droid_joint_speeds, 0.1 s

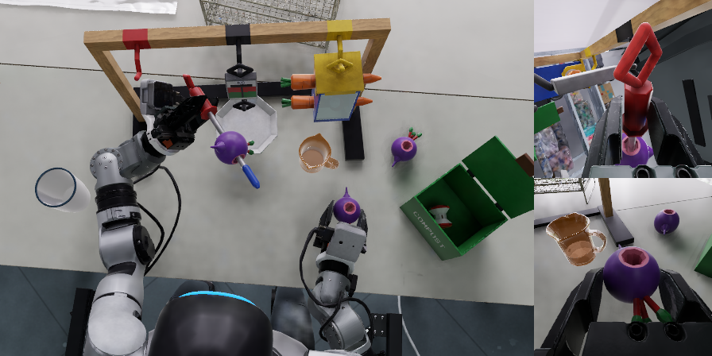R joints 11 -26 18 -43 33 23 -44, 259 -167 59, 93 -17 -33, -20 -98 -6, 47. L joints -56 18 29 46 -88 81 -36, 363 73 247, 38 -69 62, -28 55 79, 18. Camera 86 -43 927, 24 2 -97, 10 -100 0

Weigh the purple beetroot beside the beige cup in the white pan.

[-0.54, -0.10, -0.16, -0.22, 0.68, 0.59, -0.02, 0.96, 0.01, 0.00, -0.07, 0.00, -0.07, -0.03, -0.01, 0.99]
